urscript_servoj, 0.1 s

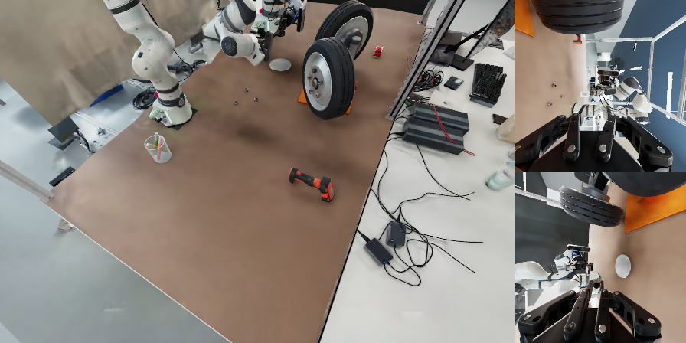R joints 20 -13 22 -153 109 129 -54, 288 -80 255, -2 92 -39, 11 -39 -91, 20. L joints -43 -1 2 -156 -129 107 71, 276 51 268, 3 -100 0, 0 0 100, 46. Camera 853 -1130 863, -29 48 -83, 87 50 -2
servoj([0.3451, -0.2281, 0.3762, -2.6745, 1.9067, 2.2556, -0.9437]) # right
rq_move(198) # right
servoj([-0.7542, -0.0132, 0.0268, -2.7221, -2.2437, 1.8664, 1.2363]) # left
rq_move(121) # left

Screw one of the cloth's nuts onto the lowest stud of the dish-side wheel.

servoj([0.3620, -0.0932, 0.3870, -2.6134, 2.0627, 2.1718, -1.0472]) # right
rq_move(254) # right
servoj([-0.7629, 0.0355, 0.0174, -2.6797, -2.2710, 1.8734, 1.2437]) # left
